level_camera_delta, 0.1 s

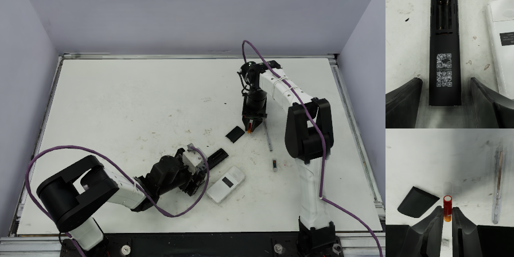R 199 915 557, 2 100 1, 98 -2 -18, 9. L 9 928 390, 69 47 55, 62 0 -78, 65. Camera 947, 0 86 51, 100 0 0

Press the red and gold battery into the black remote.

R462482468505526502491 L498502500500499501499
